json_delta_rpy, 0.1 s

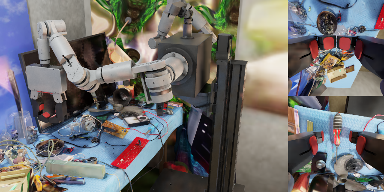R 231 -344 26, -1 0 -100, -10 100 0, 106. L 525 410 191, 0 0 -100, -100 0 0, 0. Camera -420 1593 866, 35 -87 -34, -93 -37 0

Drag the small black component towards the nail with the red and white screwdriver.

{"right": {"position": {"x": -0.2, "y": 0.0, "z": -0.5}, "grip": 0.99}}
